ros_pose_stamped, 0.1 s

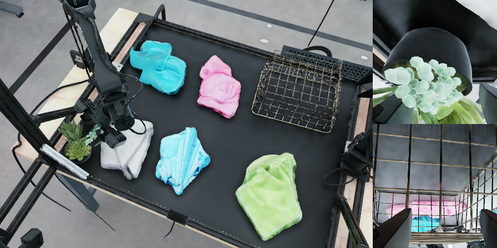R 217 -407 131, -18 72 -67, -97 -23 2, 45. L -265 337 79, -52 36 -77, -37 -91 -17, 43. Camera -595 -131 991, 47 20 -86, 39 -92 0
right_pose: {position: {x: 0.2171, y: -0.4069, z: 0.1308}, orientation: {x: -0.713, y: 0.570, z: 0.325, w: 0.248}}
right_gripper: {position: 0.0451}
left_pose: {position: {x: -0.2654, y: 0.3368, z: 0.0787}, orientation: {x: -0.929, y: 0.154, z: 0.306, w: 0.144}}
left_gripper: {position: 0.0429}

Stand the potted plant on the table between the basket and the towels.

right_pose: {position: {x: 0.2172, y: -0.4069, z: 0.1309}, orientation: {x: -0.714, y: 0.569, z: 0.324, w: 0.248}}
right_gripper: {position: 0.0464}
left_pose: {position: {x: -0.2707, y: 0.3407, z: 0.0702}, orientation: {x: -0.929, y: 0.152, z: 0.305, w: 0.145}}
left_gripper: {position: 0.0445}
